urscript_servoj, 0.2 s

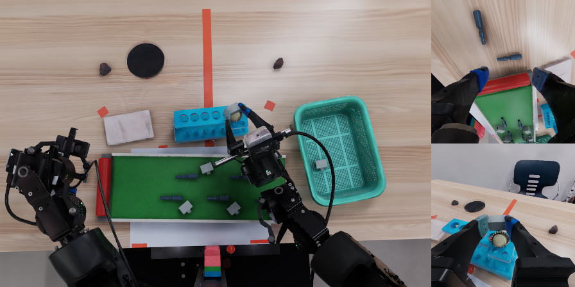R joints 10 21 -52 63 31 -11 33, 344 -49 120, 92 40 -7, 40 -92 0, 23. L joints -10 -2 -31 83 -2 44 84, 242 272 63, 10 2 -99, 96 -28 9, 62. Camera 159 3 856, 16 -2 -99, -3 -100 1
servoj([0.1689, 0.3684, -0.9000, 1.0928, 0.5389, -0.1949, 0.5674]) # right
rq_move(191) # right
servoj([-0.1707, -0.0306, -0.5345, 1.4554, -0.0354, 0.7693, 1.4737]) # left
rq_move(84) # left

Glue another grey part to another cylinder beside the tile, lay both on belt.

rq_move(220) # right
servoj([-0.3254, 0.0669, -0.7004, 1.3172, 0.1753, 0.7747, 1.4599]) # left
rq_move(82) # left
